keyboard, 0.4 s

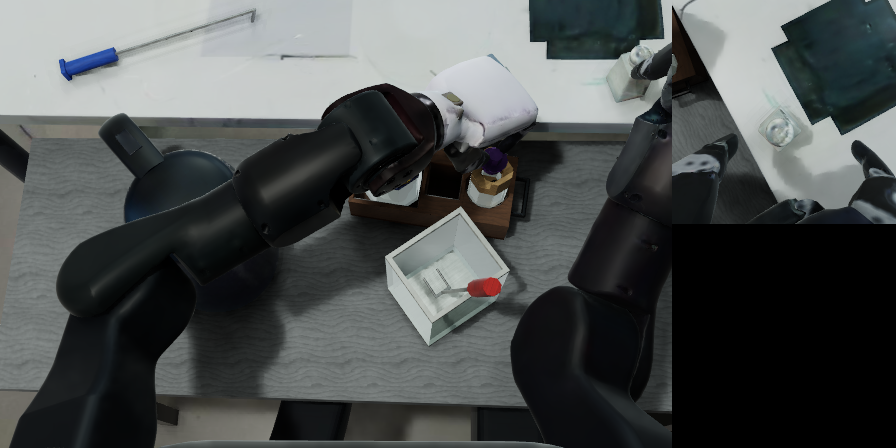R 262 750 433, -29 93 21, 51 -3 86, 80, tips -1 85 171, -5 179 178, -10 98 117, -31 99 119, -48 100 120. L 100 789 333, 0 100 -1, 87 1 50, 12, tips -7 115 157, -7 155 165, 8 110 110, 33 113 109, 41 115 111. Camera 849, -8 95 31, 100 8 0

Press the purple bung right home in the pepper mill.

R> z4 L> d1 f8 w1 x12
